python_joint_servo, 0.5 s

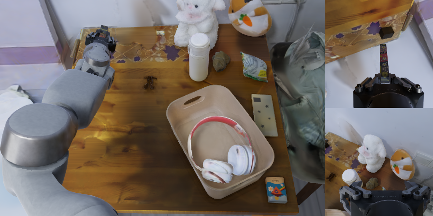R joints -117 -57 66 89 146 -28 22, 665 -216 333, 56 9 -83, 16 -99 -1, 102. L joints -9 -63 89 -45 93 8 11, 874 216 167, 91 -17 -37, 31 88 36, 20. Camera 65 199 878, 53 -10 -84, -29 -95 -8
right.servo_j([-2.039, -1.002, 1.152, 1.554, 2.554, -0.497, 0.381])
right.gripper.move(0.102)
left.servo_j([-0.157, -1.100, 1.552, -0.779, 1.621, 0.133, 0.188])
left.gripper.move(0.020)

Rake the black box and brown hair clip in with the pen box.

left.servo_j([-0.126, -1.160, 1.551, -0.649, 1.620, 0.142, 0.158])
left.gripper.move(0.013)
